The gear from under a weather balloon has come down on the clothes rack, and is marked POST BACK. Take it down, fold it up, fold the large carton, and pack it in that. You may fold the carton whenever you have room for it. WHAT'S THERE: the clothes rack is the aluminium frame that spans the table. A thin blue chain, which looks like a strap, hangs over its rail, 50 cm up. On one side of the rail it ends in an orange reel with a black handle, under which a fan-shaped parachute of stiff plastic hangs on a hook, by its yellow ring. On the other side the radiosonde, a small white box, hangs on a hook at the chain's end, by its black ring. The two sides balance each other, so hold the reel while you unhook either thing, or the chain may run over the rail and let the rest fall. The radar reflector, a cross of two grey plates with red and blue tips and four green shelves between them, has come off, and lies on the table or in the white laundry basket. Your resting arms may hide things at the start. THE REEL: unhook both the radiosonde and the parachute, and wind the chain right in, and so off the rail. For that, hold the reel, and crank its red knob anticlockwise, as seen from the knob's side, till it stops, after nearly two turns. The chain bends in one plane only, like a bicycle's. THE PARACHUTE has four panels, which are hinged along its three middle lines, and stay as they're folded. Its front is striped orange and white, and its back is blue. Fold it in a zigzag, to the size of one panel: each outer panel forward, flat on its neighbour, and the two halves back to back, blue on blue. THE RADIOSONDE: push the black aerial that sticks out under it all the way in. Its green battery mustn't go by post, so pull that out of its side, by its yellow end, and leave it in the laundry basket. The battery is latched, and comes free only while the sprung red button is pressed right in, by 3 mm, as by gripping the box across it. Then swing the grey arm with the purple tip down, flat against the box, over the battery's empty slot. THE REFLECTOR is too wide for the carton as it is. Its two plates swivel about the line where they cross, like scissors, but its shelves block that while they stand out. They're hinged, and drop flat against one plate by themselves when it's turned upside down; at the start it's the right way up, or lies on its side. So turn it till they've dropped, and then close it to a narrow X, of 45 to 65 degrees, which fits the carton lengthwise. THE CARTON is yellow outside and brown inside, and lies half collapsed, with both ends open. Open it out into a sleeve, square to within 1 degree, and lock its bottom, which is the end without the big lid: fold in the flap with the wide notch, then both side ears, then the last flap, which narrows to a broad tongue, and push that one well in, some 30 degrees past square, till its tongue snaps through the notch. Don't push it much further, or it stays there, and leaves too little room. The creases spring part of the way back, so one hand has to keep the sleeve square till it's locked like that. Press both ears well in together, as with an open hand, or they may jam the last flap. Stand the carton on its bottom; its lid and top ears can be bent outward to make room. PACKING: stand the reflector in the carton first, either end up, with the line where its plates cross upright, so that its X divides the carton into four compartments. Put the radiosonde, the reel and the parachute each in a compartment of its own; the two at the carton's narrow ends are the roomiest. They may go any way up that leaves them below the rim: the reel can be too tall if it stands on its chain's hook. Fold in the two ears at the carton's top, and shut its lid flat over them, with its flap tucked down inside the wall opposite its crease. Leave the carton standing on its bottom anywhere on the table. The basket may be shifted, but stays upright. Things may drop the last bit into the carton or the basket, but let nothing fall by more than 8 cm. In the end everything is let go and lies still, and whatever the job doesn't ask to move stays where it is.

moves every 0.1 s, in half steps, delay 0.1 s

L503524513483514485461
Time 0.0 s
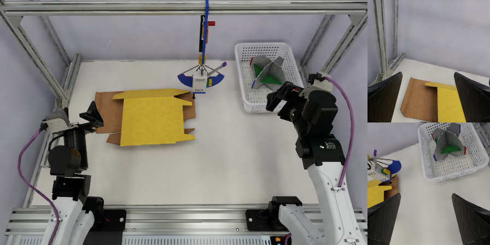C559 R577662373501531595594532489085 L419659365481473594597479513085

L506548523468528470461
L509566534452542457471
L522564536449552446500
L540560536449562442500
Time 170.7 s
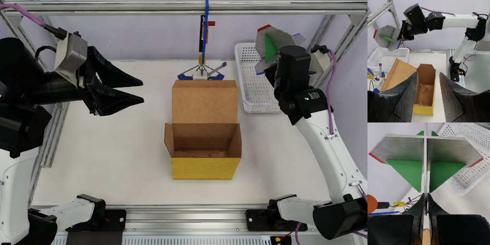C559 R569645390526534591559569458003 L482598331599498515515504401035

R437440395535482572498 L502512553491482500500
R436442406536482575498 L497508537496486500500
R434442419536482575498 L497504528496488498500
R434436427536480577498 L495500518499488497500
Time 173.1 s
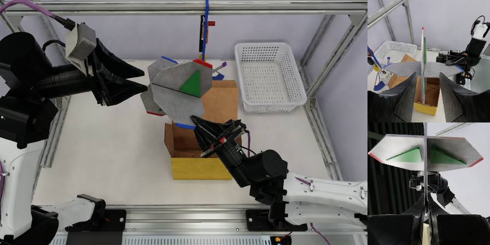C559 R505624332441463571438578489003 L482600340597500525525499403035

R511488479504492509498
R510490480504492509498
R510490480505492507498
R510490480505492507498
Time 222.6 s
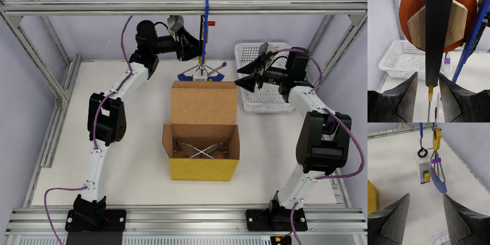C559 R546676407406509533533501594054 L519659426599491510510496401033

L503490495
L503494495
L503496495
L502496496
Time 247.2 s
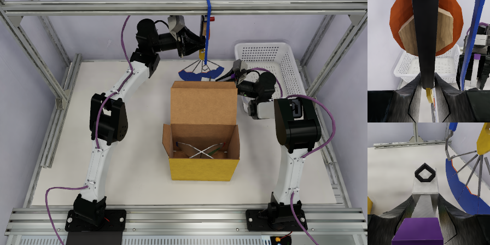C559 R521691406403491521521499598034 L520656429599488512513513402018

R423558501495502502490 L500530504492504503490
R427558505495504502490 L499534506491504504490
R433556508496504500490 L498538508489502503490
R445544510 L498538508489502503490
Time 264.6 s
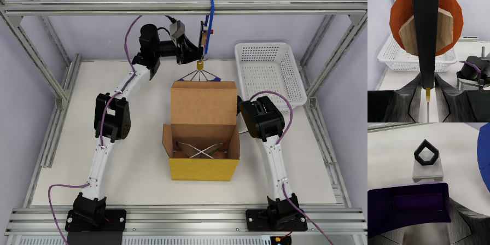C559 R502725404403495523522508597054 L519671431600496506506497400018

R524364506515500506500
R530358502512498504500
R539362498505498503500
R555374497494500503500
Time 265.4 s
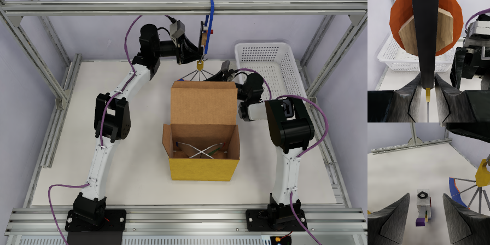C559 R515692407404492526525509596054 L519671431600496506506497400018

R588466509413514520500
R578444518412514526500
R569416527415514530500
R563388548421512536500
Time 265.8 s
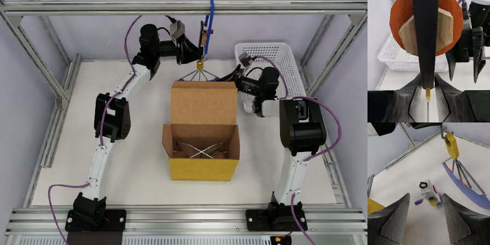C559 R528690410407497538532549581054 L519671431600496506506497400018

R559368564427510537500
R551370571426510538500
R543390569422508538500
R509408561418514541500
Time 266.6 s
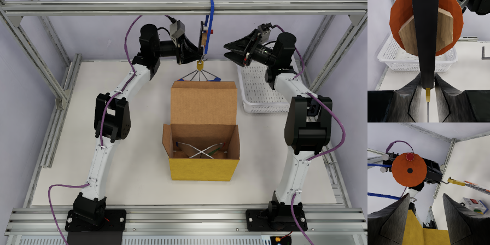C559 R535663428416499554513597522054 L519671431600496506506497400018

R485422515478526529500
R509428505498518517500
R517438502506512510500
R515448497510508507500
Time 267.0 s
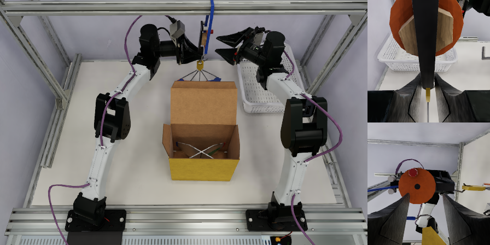C559 R529659431423500563502600502054 L519671431600496506506497400018

R513450496511506506500
R513450493512504504500
R511450492512504504500
R511452492512502502500
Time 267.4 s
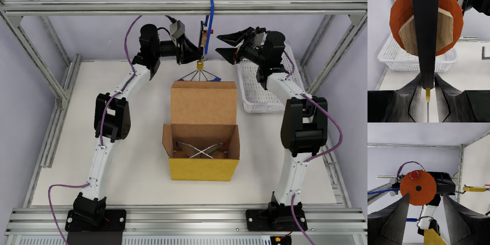C559 R529659431424500565501600501054 L519671431600496506506497400018

R511450492514502503500
R511450492514502503500
R512448490514502503500
R511448492514502503500
R511448492514502503500
R512448490514502503500
R512448490514502503500
R511448492514502503500
R511448492514502503500
R511448492514502503500
R512448490514502503500
R512448490514502503500
R509450491514502503500
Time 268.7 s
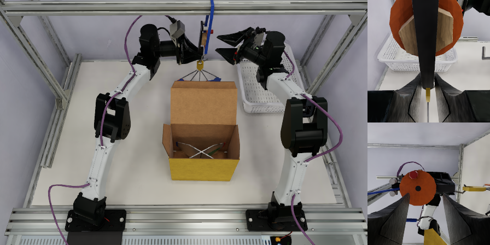C559 R529659431424500565501600501054 L519671431600496506506497400018

R509452491514502503500
R508456493512502502500
R510458494512502502500
R508458493512502502500
R510458494512502502500
R508456493512502502500
R510458494512502502500
R510458494512502502500
R510458494512502502500
R510458494512502502500
R508456493512502502500
R506458492512502502500
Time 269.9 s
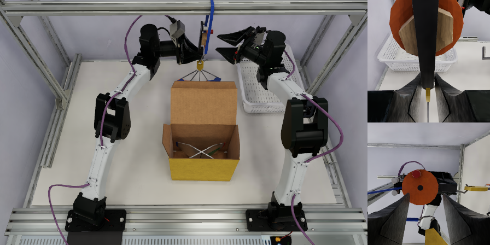C559 R530658431424500565501600501054 L519671431600496506506497400018

R505466496512502504500
R504476497510502503500
R504484500508502502500
R504490502
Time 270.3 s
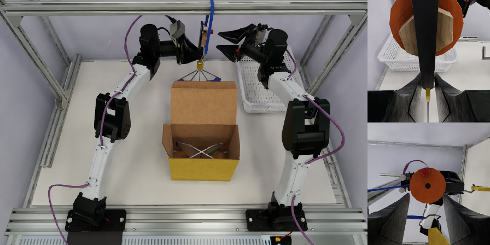C559 R530654430424497565500600504054 L519671431600496506506497400018

R504490502
R504490502
R499492511504504502482
R495494522504506505482
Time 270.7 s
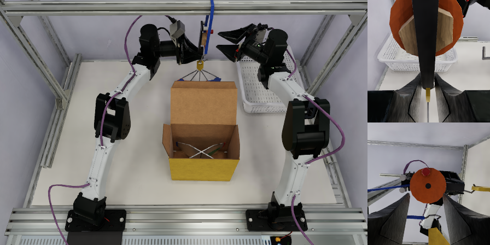C559 R530654430424497565500600505052 L519671431600496506506497400018

R490494533504508505487
R486494540504508505500
R477500544504506505500
R469514542
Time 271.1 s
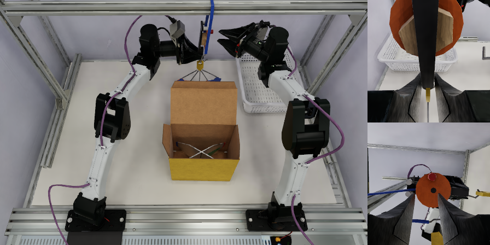C559 R530650433426494568499600507036 L519671431600496506506497400018

R466524539
R474526529
R477522527
R478520525
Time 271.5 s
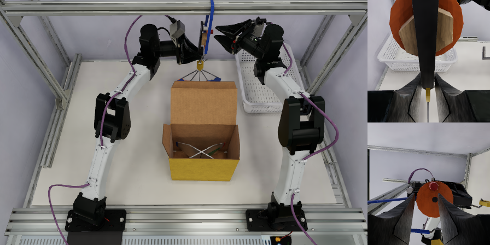C559 R528650436427493568498600508036 L519671431600496506506497400018

R475522527
R470526527
R470532527494498499500
R475534523494498499500
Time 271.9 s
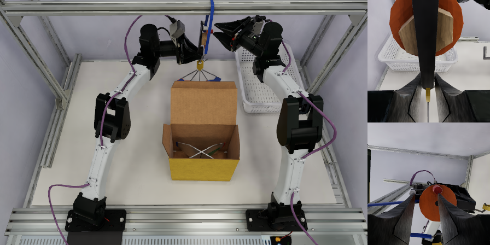C559 R527648438427492568498600510036 L519671431600496507507497400018

R476534519493498501500
R478534516493500501500 L500500496
R478534516493500501500 L498500495
R478536516494500499500 L500502496
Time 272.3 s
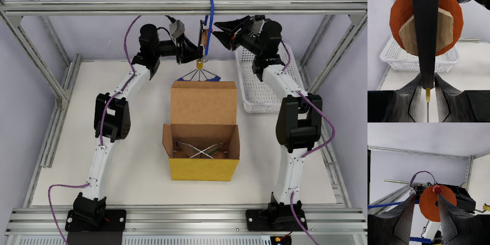C559 R526648439427492568498600510036 L519671432600495508508497400018

R478534516494500499500 L500502496
R478534516494498499500 L501502494
R478534516494498499500 L500500496
R478534516494498499500 L500502496
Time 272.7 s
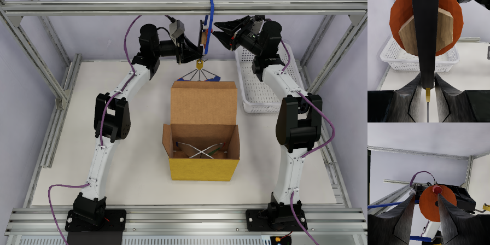C559 R526648439427492568498600509036 L519671432600495508508497400018

R479534514494498499500 L500502496
R479534514 L500502496
R478534516 L501502494
R478534516 L501502494
R479534514 L500500496
R479534514 L500502496
R479534514 L500502496
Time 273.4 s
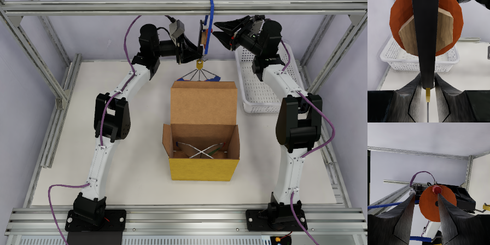C559 R526648439427492568498600509036 L518671432600495508508497400018

R479534514 L500502496
R479534514 L500500496
R479532514 L500502496
R484524510 L503502495
R494508503 L502500496
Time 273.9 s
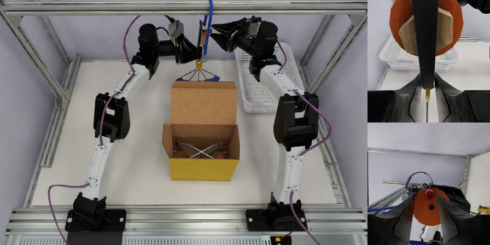C559 R523653440427494568498600506036 L518671431600496507506497400018

R507488499
R513482500
R512482499
R512482499 L503500504
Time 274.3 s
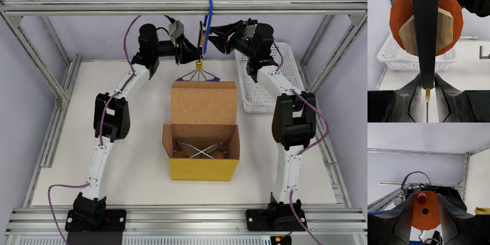C559 R522655440426496567498600504036 L518671431600496505505498400018

R512482499 L503500504
R512482499 L503500504
R512482499 L502500505
R512484499 L500500504
R512484499 L500500504
R510486498 L500500504
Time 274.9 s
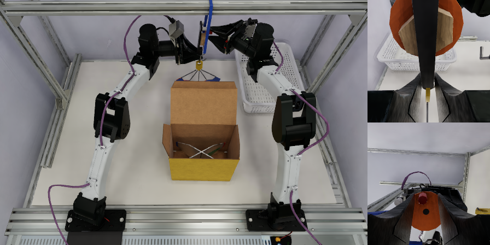C559 R522655440426495567498600505036 L518671430600496505505498400018

R510486498 L500500504
R510486498 L500500504
R512486499 L500500504
R512486499 L500500504
R510486498
R505488498
R505488498
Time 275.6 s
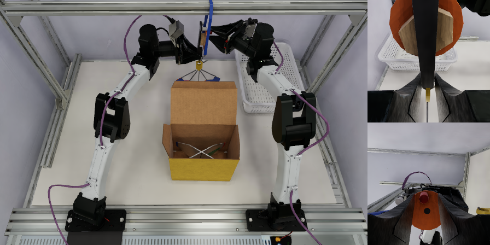C559 R522654440426495567498600505036 L518672431600496506506498400018

R504488497
R504488497
R504490497
R504488497
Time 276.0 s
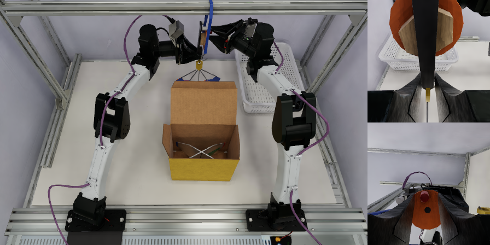C559 R522654441426495567498600505036 L518672431600496507507498400018

R504490497
R504490497
R505490498
R505490498
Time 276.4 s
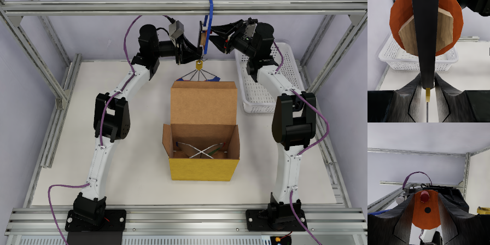C559 R522654441426495567498600505036 L518672431600496507507498400018

R504490497
R504490497
R504490497
R504490497504502502464
R505490498504502502464
R504490497504502502477
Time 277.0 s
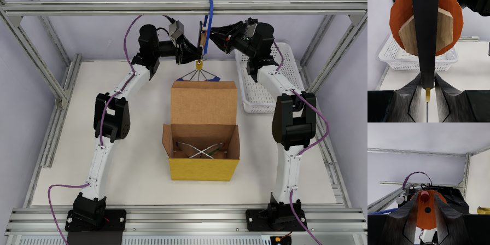C559 R522654441426495567498600505019 L518672431600496507507497400018

R504494497502502501486 L501496498
R504494497502500501486 L501496498
R505494498502502501486 L501496498
R505494498 L501496498
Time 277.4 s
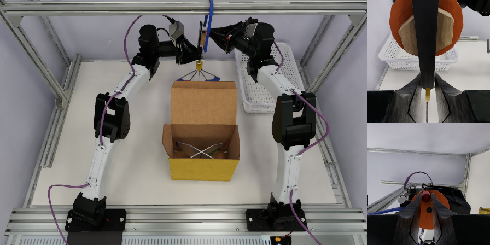C559 R522654441426494567497600506015 L518672431600496507507497400018

R504494497 L501496498
R504494497 L501496498
R504494497 L501496498
R504494497 L501496498
R504494497 L501496498
R504494497 L501496498
R504496497
R504496497
R504496497
R504496497
R504496497
R504496497
R501494498
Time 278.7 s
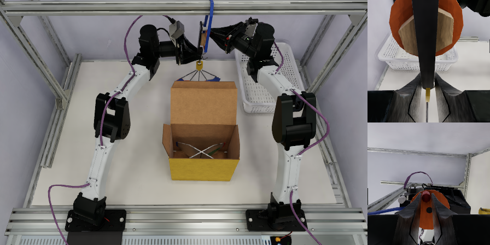C559 R522654440427494568497600506015 L518672431600496507507497400018

R501494498 L497496501
R500496500 L497496501
R500496500 L497496501
R500496500 L497496501
R500494500 L497496501
R500494500 L497496501
R500494500 L497496501
R500496500 L497496501
R500496500 L497496501
R500494500 L497496501
R500494500 L498496499
R500474500 L499506497
R502452501 L500514496
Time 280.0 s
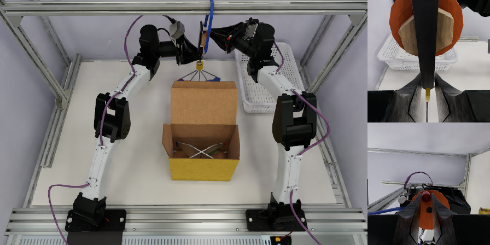C559 R523654440427494568497600506015 L519672431600496507507497400018

R501430489 L498524499
R502410479 L499532502
R504410466 L499532506
R504416453509500500490 L501536512
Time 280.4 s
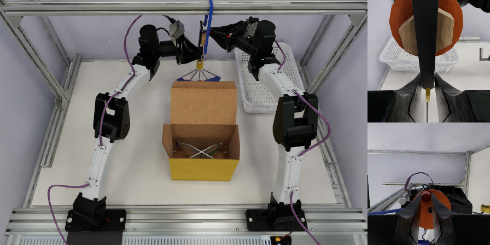C559 R522651439426498568498600501015 L519671431600495507507499400018

R503432445511500501490 L500538513495502502490
R504452444511500501490 L500540518492502503490
R500476444509498500490 L496552525488500505490
R496498446507496499490 L491562538484496505490
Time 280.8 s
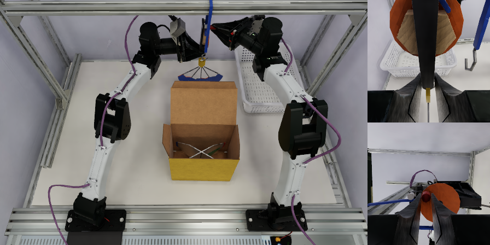C559 R525642433429495570497600504014 L520665428600493503503505400018

R492520451503494499490 L487570547482492504490
R489538452499492497490 L484568548482490504490
R486548457496490498490 L482562547482490504490
R483556459496488498490 L480558548483488502490
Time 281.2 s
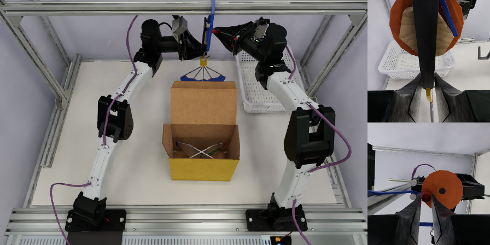C559 R526642426431492572497600507014 L522665428600494500500504400018

R482562466497488496490 L479552545485488503490
R480566469497490496490 L478550543485488503490
R480566474497490496490 L479544541486488502490
R480568478497488496490 L479544541487488503490
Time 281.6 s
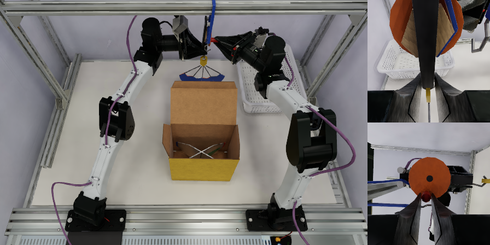C559 R526647422431491572496600508014 L522664429600495499499503400018

R480580487494486495490 L478544543488486501490
R477592493492486494490 L475540543488484501490
R475600501488484494490 L473536543491482500490
R474612507486484493490 L472534542491482500490
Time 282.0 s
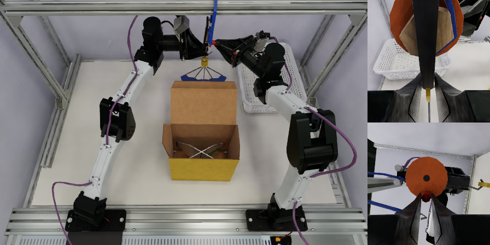C559 R527649421433487573495599513014 L523664427600496497497501400018

R471616517484482492490 L471526539491480500490
R473610522488482494490 L472506533496482498490
R474600529488482492490 L474488525502482496490
R474598536488484492490 L476476519507484495490
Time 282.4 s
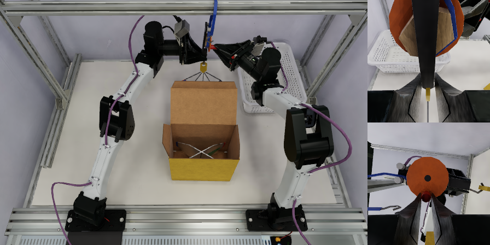C559 R526656423432487573495599512014 L522672428600498499499494400018

R478590543487486491490 L479470514510484494490
R481582544486488493490 L483464507513488493490
R487574543486492493490 L488460501514492494490
R488568537486494493490 L492460498514496494490
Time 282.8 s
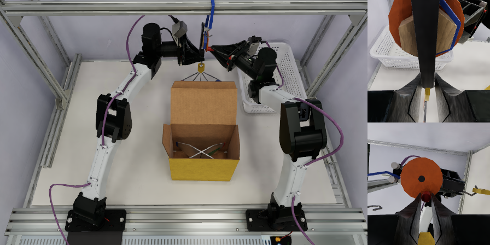C559 R524660426428488569495599512014 L520673430600499505505491401018

R491566536486496493490 L497466494514498494490
R492566537485498494490 L497472494514500494490
R492566541485498494490 L497478492513500496490
R493566544485500494490 L498478490512502495490
